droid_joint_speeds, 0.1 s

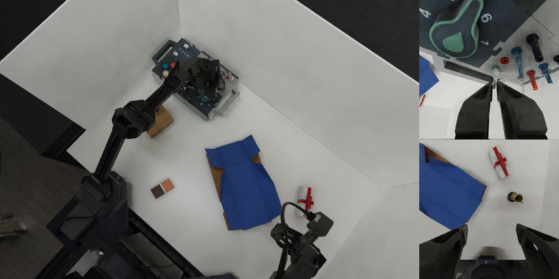R joints 1 -22 18 -2 78 2, 298 -290 346, 26 0 -97, 2 -100 1, 67. L joints 1 48 -35 -30 63 -110, 611 214 126, 25 -43 -87, 86 52 0, 4. Camera 205 -39 1269, 17 13 -98, 64 -77 1

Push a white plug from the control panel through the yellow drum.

[0.00, 0.00, 0.00, 0.00, 0.00, 0.00, 0.00, 0.00, -0.08, -0.10, 0.05, 0.18, -0.10, 1.00]
